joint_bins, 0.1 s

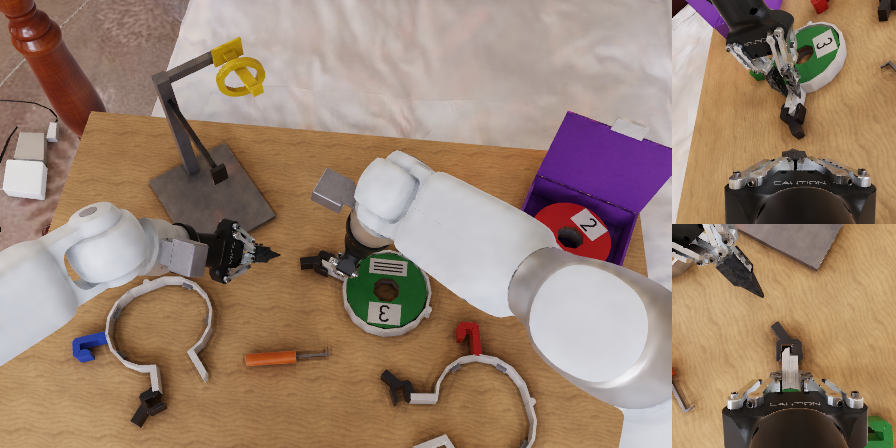R joints 45 85 -110 66 93 -33 -30, 587 22 122, 9 23 -97, 95 -31 1, 20. L joints -8 -34 55 -90 -19 5 35, 582 126 144, 39 -58 -71, -86 3 -50, 0. Camera 154 -41 1076, 47 8 -88, 16 -99 0

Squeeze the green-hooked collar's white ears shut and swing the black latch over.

128 128 128 127 128 128 128 0 128 128 128 128 128 128 128 0
